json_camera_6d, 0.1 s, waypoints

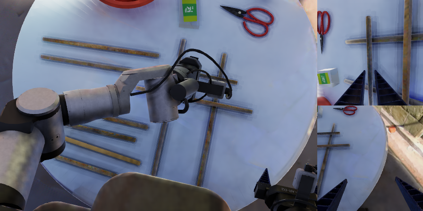R 316 173 998, 15 -53 84, 98 20 -4, 103. L 106 -82 1145, 41 -17 90, -19 95 27, 21. Camera 1143, 0 -21 -98
{"right": {"position": [0.316, 0.173, 0.998], "rotation": [0.146, -0.825, -0.546, 0.978, 0.203, -0.045], "gripper": 0.103}, "left": {"position": [0.106, -0.082, 1.145], "rotation": [0.894, 0.276, -0.352, -0.187, 0.946, 0.266], "gripper": 0.021}}

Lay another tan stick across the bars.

{"right": {"position": [0.316, 0.172, 0.998], "rotation": [0.146, -0.825, -0.546, 0.978, 0.202, -0.044], "gripper": 0.103}, "left": {"position": [0.066, -0.086, 1.125], "rotation": [0.891, 0.278, -0.359, -0.190, 0.946, 0.263], "gripper": 0.021}}
